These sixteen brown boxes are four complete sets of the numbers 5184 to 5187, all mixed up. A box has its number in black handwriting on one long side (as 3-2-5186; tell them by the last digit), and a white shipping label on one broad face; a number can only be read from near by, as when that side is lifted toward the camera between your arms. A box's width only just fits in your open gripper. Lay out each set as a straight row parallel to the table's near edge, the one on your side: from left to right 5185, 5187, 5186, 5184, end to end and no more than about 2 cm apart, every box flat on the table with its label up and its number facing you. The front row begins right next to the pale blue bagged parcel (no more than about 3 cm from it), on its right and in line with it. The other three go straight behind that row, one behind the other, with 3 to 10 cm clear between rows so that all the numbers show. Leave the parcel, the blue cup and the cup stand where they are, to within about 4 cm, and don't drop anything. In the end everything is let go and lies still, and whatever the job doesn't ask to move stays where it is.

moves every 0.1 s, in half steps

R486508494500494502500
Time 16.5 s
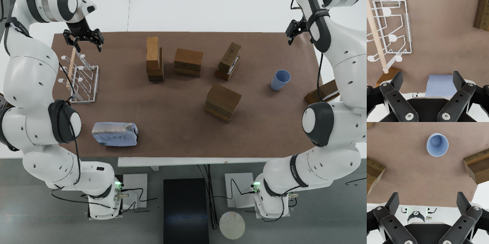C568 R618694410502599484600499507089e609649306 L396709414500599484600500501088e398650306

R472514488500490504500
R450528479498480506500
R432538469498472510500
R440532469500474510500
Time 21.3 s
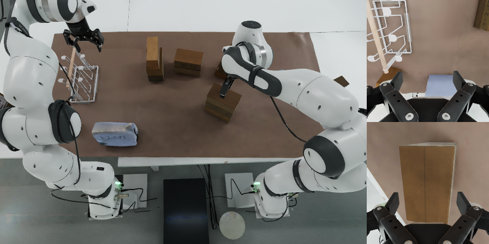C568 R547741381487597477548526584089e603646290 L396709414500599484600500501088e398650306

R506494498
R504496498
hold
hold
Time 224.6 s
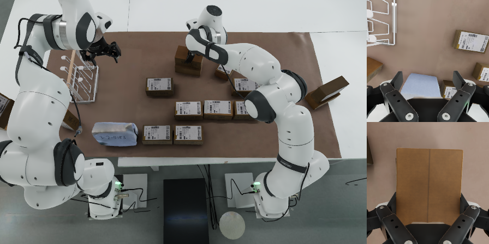C568 R503764451469595506521501598085e577678342 L416708399500600500599500516088e406647279

R500482500502500498460
R502466496500504500460
R504454492500506502460
R506440478498512508490
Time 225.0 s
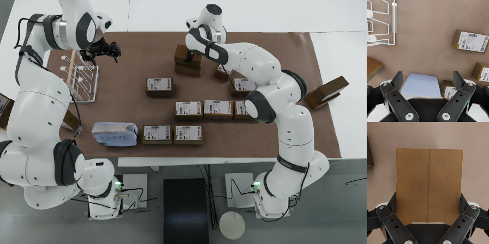C568 R503762451468595507521500598085e577677341 L416708399500600500599500516088e406647279

R510432466496520514490
R515430446492530524490
R525436430490536528490
R531444418488540534490 L512500498500500496500
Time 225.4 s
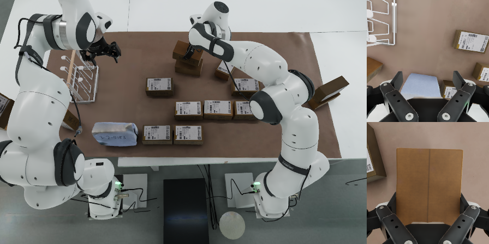C568 R501754448458590508531507595085e580671337 L416708399500600499599500516088e406647279

R535450408486544534490 L524502496498502490500
R535454402484544536490 L544502491498506480500
R537456400482544534490 L558504487496508474500
R539456402482542534490 L574504485494512466500
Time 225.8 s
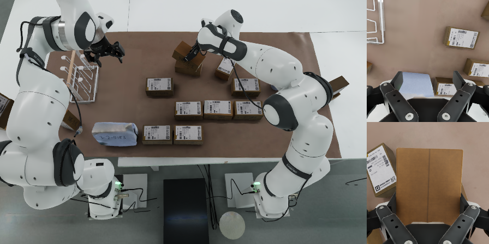C568 R502747438442581510545523586085e587662328 L423709398511599498598489514088e406647279

R539458404482540534490 L584506481494512462500
R537468426488530524490 L564504485494510470500
R539470428488526522490 L568506485494510468500
R537468428486528524490 L576506483496512464500
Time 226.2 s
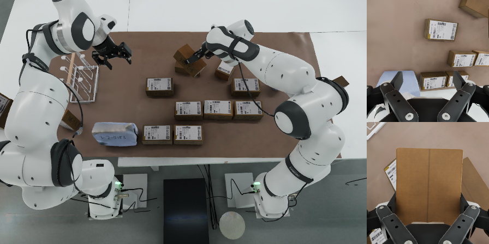C568 R504742429431571512552538576085e592655319 L434709395529596495595472510088e405647279

R533474440488524520490 L564506487496510470500
R535472436486524522490 L570506487496512468500
R535470432484526526490 L578506487498512464500
R533474440488520520490 L566506491498510470500
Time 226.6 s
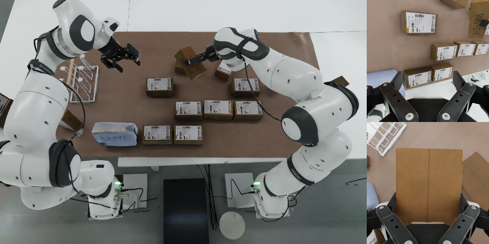C568 R504738423423562514554552566085e595652313 L445709393545589491589455506088e404647279

R537472432484520522490 L570508491498510468500
R535466426480522526490 L580508491498510464500
R533470434484516522490 L568508495500508470500
R535468428482516526490 L572510495500508466500
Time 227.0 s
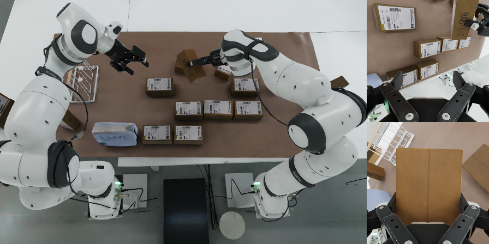C568 R506735417417553517552564556085e597650307 L456710390559580489581441503088e403647279

R535466424478518530490 L580510493500510462500
R533472432482514524490 L566508495500508468500
R537470428480514526490 L572512495500508468500
R537464424476514530490 L582510493500508464500
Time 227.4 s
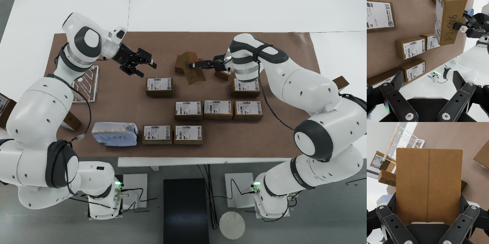C568 R507731410411542517545576546085e600648301 L466710388572568486569427500088e402647279

R535470434480512526490 L570508495500508470500
R537468430476514528490 L576510493500508466500
R537464426474514530490 L582508495502508462500
R533470434476512526490 L568506497502506468500
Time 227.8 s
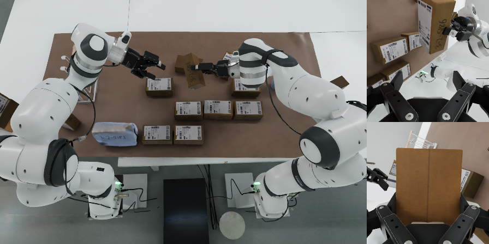C568 R508727403407531518535586536085e602647295 L477710386583554484554416497088e402647281

R537468428472512528490 L574510495502506468500
R537462424466512532490 L582508493502506464500
R533468434472510526490 L566506497502506472500
R535466430470508530490 L568510495502506476500
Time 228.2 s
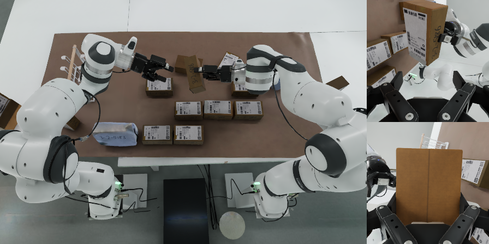C568 R509723397404519519524594525085e605646290 L487711384590540483540408496088e402647284

R533466428468508532490 L568508497502504478500
R531470436470508528490 L560504499502502482500
R531474438472506524490 L558506497500502486500
R527476442474504522490 L554504497500502490500
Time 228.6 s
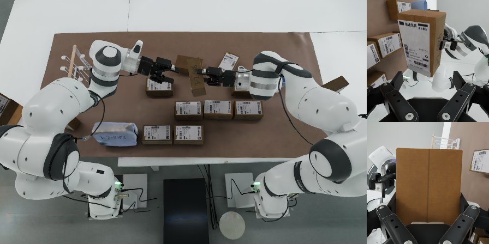C568 R511720391402509519512598515085e607646286 L495711383593532482531405495088e402647286

R525476444476504520490 L552504497500502492500
R523480452480504516490 L542504499
R521484456482504512490 L538504500
R519484458484502512490 L534504502
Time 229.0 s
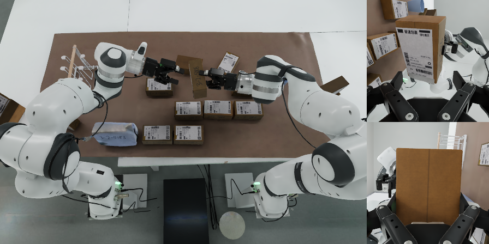C568 R512718388402503519505599509085e608646284 L499711382594530482529405495088e403647287

R520484460484502512490 L534502502
R520486460484502512490 L534502502
R520488464486502508490 L534502502
R518490468488502506490 L536502504
